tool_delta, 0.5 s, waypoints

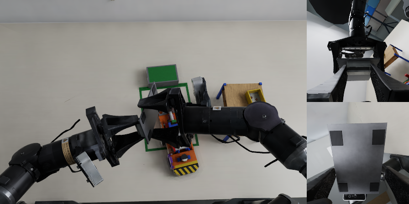R -6 535 197, -95 30 13, 23 89 -39, 92. L -37 527 171, 95 -6 31, 20 88 -44, 42. Camera 850, 0 91 41, 100 0 0

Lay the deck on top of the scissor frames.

R503498503500500501442 L500500500501499500458
